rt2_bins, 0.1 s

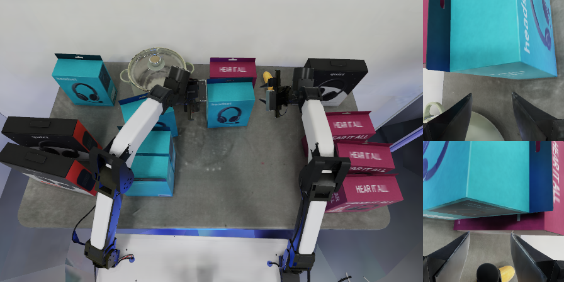R 578 -206 180, 51 55 -66, 75 9 66, 41. L 550 32 181, 53 -43 -73, -83 -9 -55, 40. Camera -9 -2 945, 44 -2 -90, 3 -100 4

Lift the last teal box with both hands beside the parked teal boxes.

0 128 128 128 128 128 128 139 128 128 128 128 128 128 139
